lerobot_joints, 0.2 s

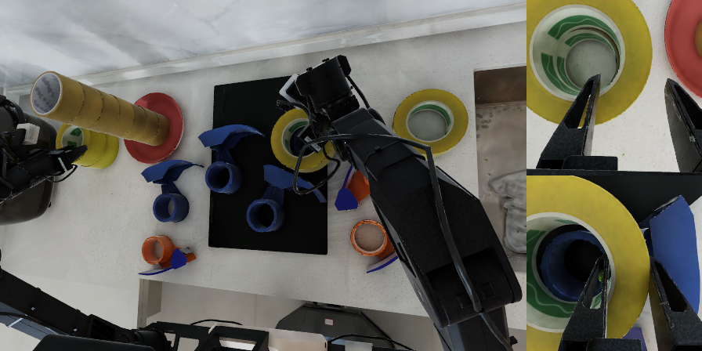R joints 23 119 -91 14 5 -23, 463 -107 102, 36 38 -85, 71 -71 -1, 28. L joints 33 113 -84 11 -28 23, 456 523 131, 58 -5 -81, -6 -100 1, 48. Camera 277 -211 719, 12 34 -93, -3 -94 -34
{"right_j1.pos": 22.7, "right_j2.pos": 118.9, "right_j3.pos": -90.6, "right_j4.pos": 14.1, "right_j5.pos": 5.1, "right_j6.pos": -22.7, "right_grip.pos": 28, "left_j1.pos": 33.4, "left_j2.pos": 112.9, "left_j3.pos": -83.5, "left_j4.pos": 11.1, "left_j5.pos": -28.4, "left_j6.pos": 23.1, "left_grip.pos": 47}

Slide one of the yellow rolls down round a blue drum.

{"right_j1.pos": 22.1, "right_j2.pos": 120.6, "right_j3.pos": -88.7, "right_j4.pos": 11.8, "right_j5.pos": 4.8, "right_j6.pos": -22.8, "right_grip.pos": 0, "left_j1.pos": 33.4, "left_j2.pos": 112.9, "left_j3.pos": -83.5, "left_j4.pos": 11.1, "left_j5.pos": -28.4, "left_j6.pos": 23.1, "left_grip.pos": 47}
